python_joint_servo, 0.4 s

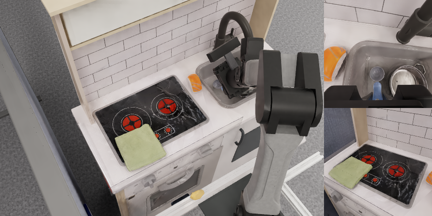R joints -35 114 61 -2 -17 -35, 369 -231 47, 62 -8 -78, 5 -99 14, 19. Camera -61 264 893, 47 -28 -83, -51 -86 0
arm.servo_j([-0.616, 1.985, 1.068, -0.037, -0.293, -0.618])
arm.gripper.move(0.019)

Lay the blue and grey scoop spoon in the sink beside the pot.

arm.servo_j([-0.612, 2.019, 1.082, 0.007, -0.323, -0.623])
arm.gripper.move(0.000)
